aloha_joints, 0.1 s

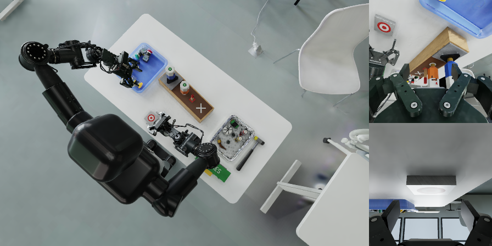R joints 65 0 -33 78 -110 -14 -2, 219 106 37, 0 82 -58, -100 -1 0, 84. L joints -117 71 57 -106 101 -8 -29, 324 260 207, 30 -50 -81, 86 51 0, 78. Camera 143 -203 1316, 14 11 -98, 65 -76 0
[-2.043, 1.233, 1.000, -1.842, 1.758, -0.137, -0.510, 0.89, 1.142, 0.001, -0.568, 1.354, -1.912, -0.241, -0.034, 0.97]

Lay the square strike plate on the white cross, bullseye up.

[-2.043, 1.233, 1.000, -1.842, 1.758, -0.137, -0.510, 0.90, 1.109, 0.030, -0.565, 1.298, -1.919, -0.245, -0.016, 0.97]
